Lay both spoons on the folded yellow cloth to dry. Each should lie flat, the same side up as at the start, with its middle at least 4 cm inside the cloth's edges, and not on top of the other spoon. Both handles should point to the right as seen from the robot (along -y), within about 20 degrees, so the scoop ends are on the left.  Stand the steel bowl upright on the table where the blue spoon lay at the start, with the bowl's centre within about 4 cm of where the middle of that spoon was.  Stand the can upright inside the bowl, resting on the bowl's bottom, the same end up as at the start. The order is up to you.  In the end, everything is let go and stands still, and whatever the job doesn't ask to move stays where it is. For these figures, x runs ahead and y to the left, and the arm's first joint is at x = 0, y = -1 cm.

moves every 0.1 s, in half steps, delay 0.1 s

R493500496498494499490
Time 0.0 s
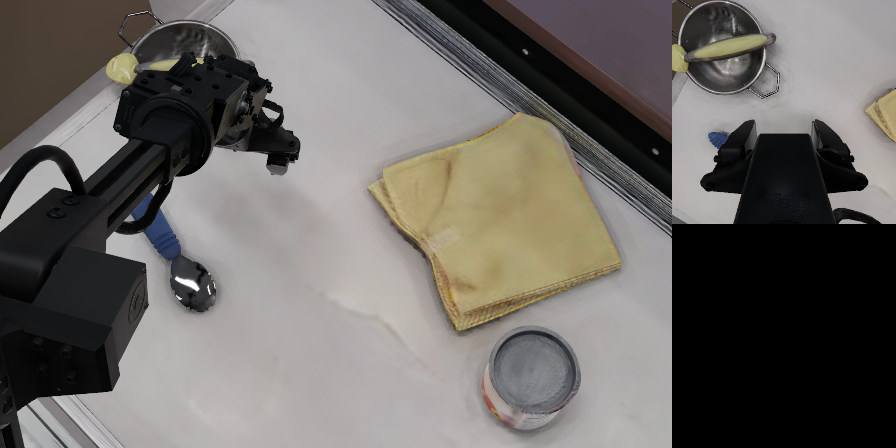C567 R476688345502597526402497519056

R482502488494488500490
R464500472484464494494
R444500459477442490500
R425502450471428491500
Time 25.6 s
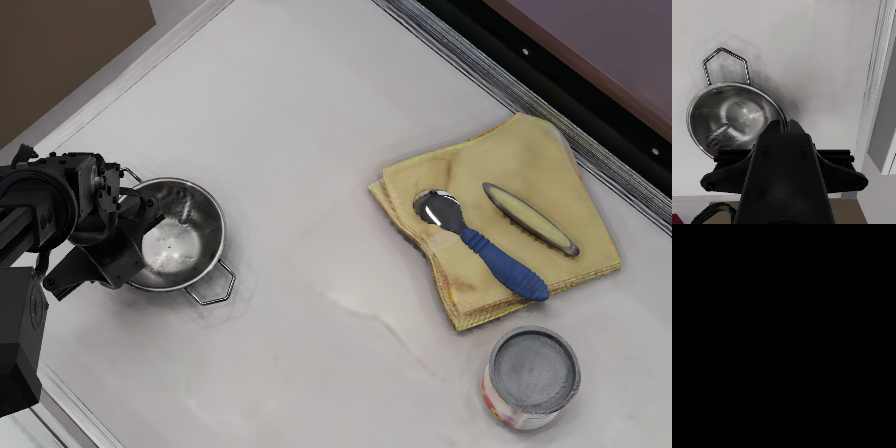C567 R455695321501600502575498566008

R497498503
R496498501
R494498500
R494498500
R494498502
R494498500
R496498499
R496498499
R496498499
R494498502
R494498500
R494498500
R496500499
R496498499
R496498499
R496498499
R496500499
R494498502
R494498500
R494498500
R496498499
R496498499
R494498500
R494498500
R496498501
R496498499501504502525
R496498499501504502525
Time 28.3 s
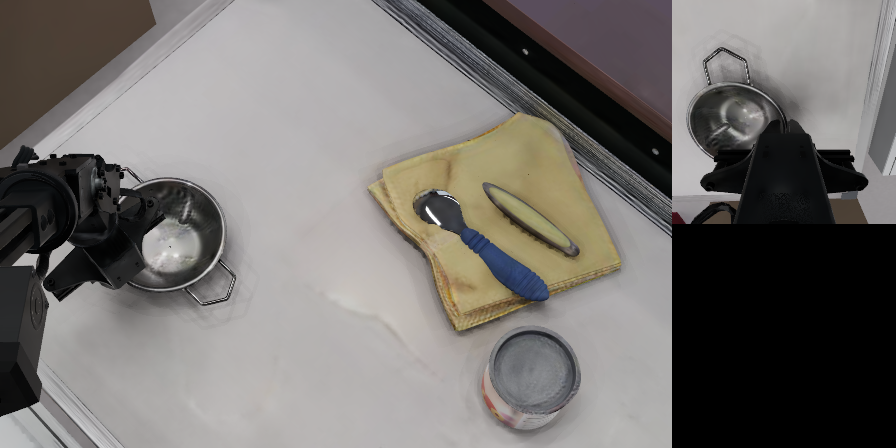C567 R455695321501600503575498566011

R498490499498502501518
R501482496496504501500
R528458482496516501500
R557436475498528501500
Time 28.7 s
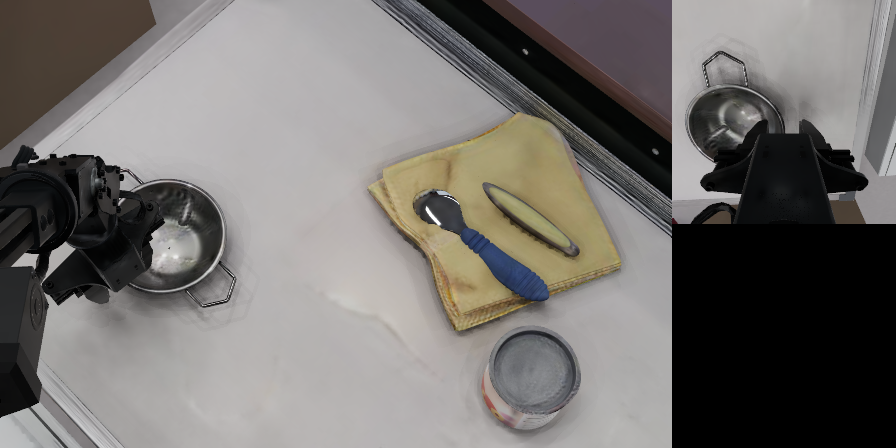C567 R455694319501600500576500565031

R600434472504548501500
R628448458504560501500
R642470452500566500500
R645484454502566499500
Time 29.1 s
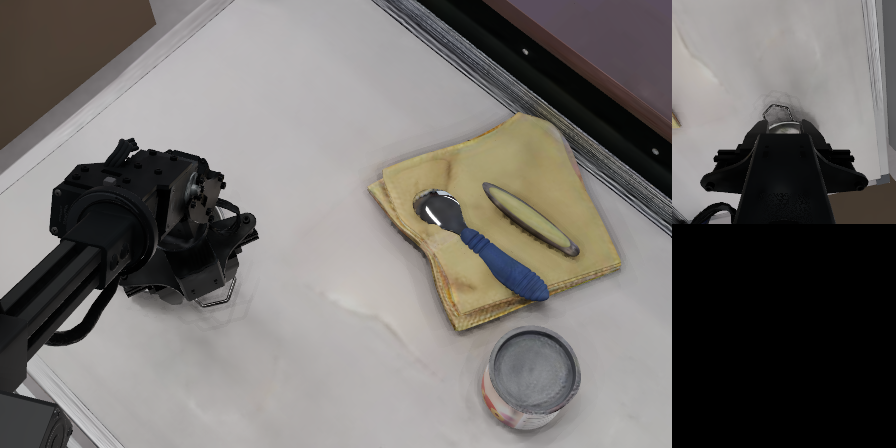C567 R475684313501600501593499538031

R646494451500566500500
R648496449501568502500
R643502446499568502500
R642502444499568502500
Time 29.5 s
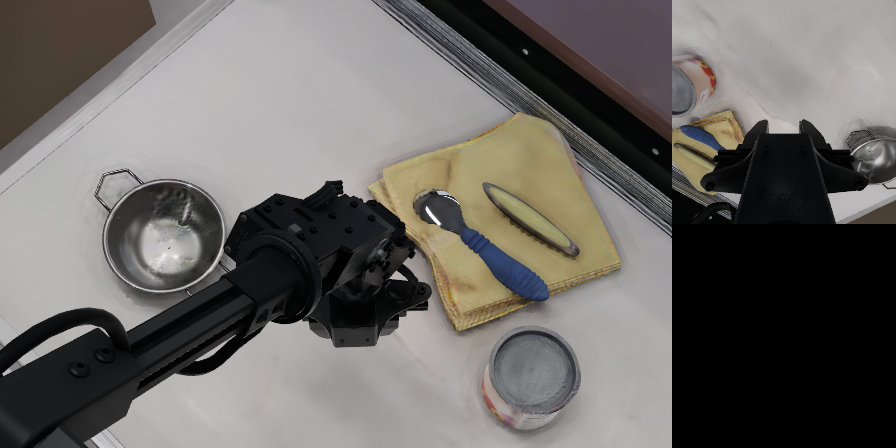C567 R503681303503600501600497496031

R639502447501564502500
R637502447501564502500
R608506455499552504500
R580508465499538502500
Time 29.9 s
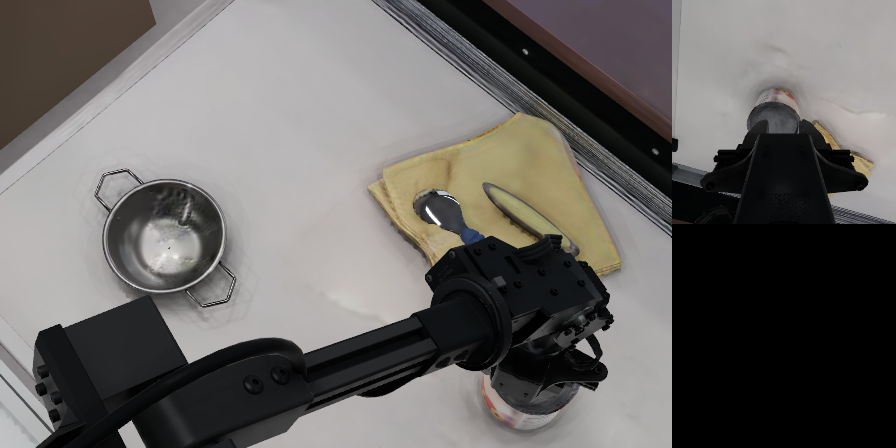C567 R530681294503600501590498456031

R541514481501522502500
R515518494501508502500
R501518498
R499512502
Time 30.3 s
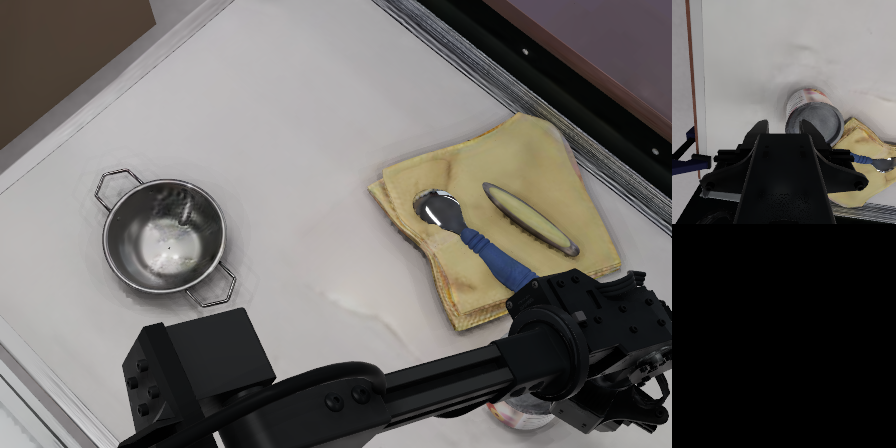C567 R538684290501600500583499445031

R501506504
R501502504502502499500
R499498504
R499498502
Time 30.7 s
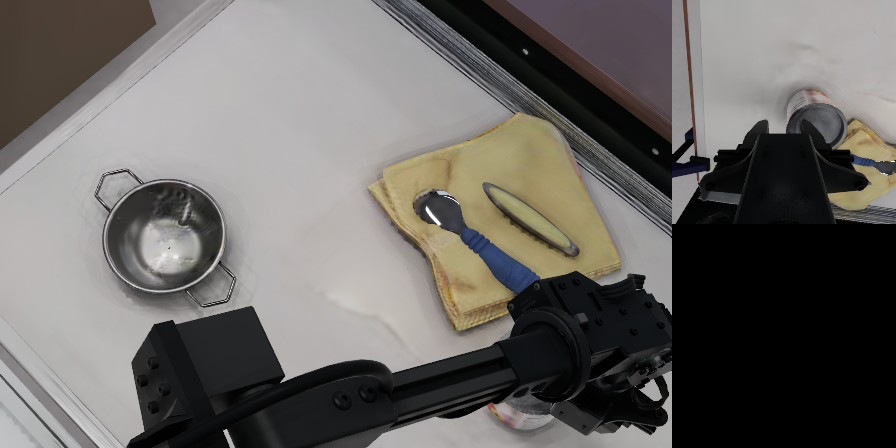C567 R538685290502600500583498445031

hold
R499498504
R499500504
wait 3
R499500502
hold
R495504505
R492506510500500500500
R490510511
R492510510501498502500
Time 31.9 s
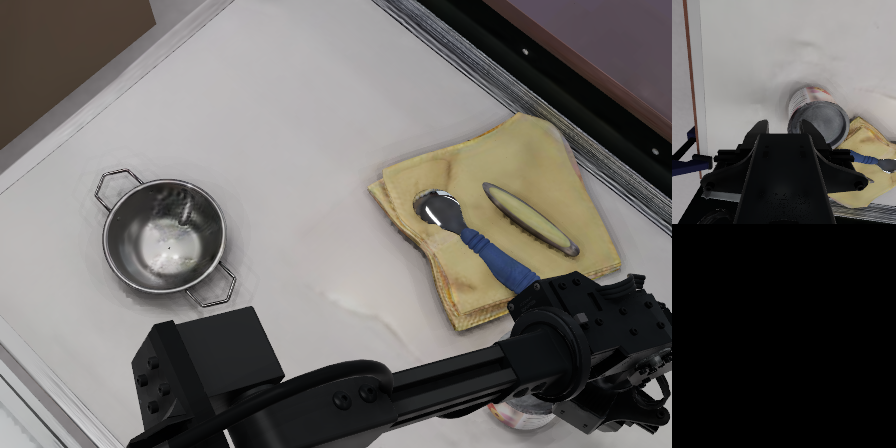C567 R539685291503600501582498443031

R492508510
R490510509
R492512510
R492514510
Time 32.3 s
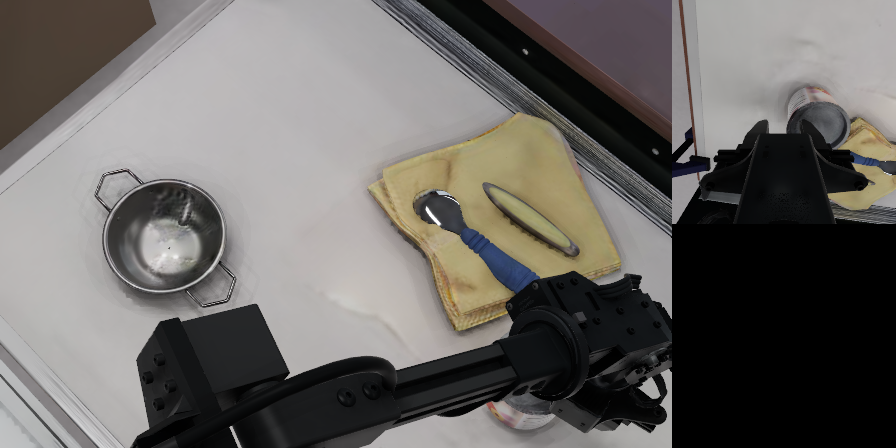C567 R539686291503600500583498444031

R492514508
R493514506
R493514506
R493516506
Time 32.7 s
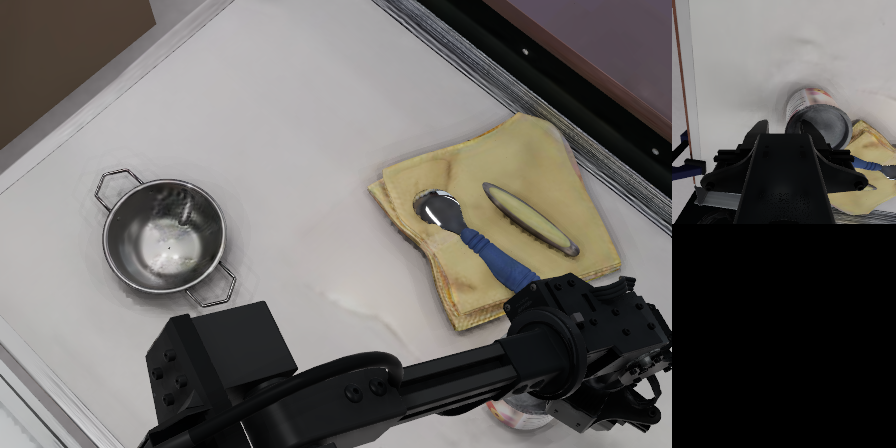C567 R538689292503600500583498444031

R496514501
R500500500500500500500
R500500500
hold
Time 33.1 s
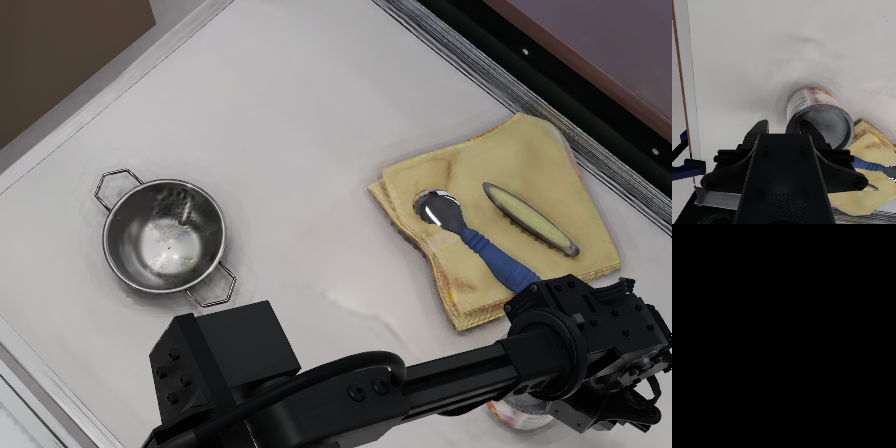C567 R539689292504600501583497444031

R496504501
R495502503500500500469
R491500506500500500469
R493500506501500502483
R495500503499500502493
